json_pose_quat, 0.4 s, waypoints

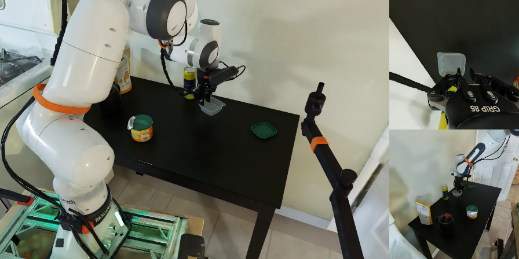R 619 -190 68, 3 1 -100, -82 57 -2, 34. Camera -369 -355 792, 73 15 -66, 21 -98 1
{"arm": {"position": [0.619, -0.190, 0.068], "rotation": [0.015, -0.465, 0.885, 0.000], "gripper": 0.034}}

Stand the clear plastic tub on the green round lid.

{"arm": {"position": [0.616, -0.193, 0.038], "rotation": [-0.002, -0.470, 0.883, 0.001]}}
